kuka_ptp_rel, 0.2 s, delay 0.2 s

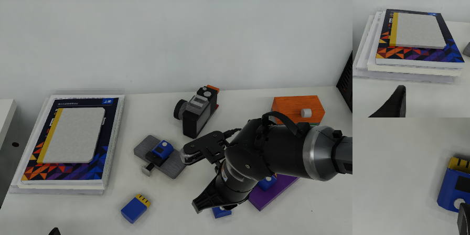R joints 46 106 -65 -6 42 20, 273 -38 56, 17 10 -98, 49 -87 -1, 0. L joints -5 -3 2 -2 22 -5, 173 282 141, 94 -9 -33, -6 -99 11, 100. Camera 6 29 581, 67 3 -74, 0 -100 -4

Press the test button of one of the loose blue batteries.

R: PTP_REL {A1 0.00, A2 0.41, A3 0.60, A4 -0.12, A5 -1.01, A6 0.15}
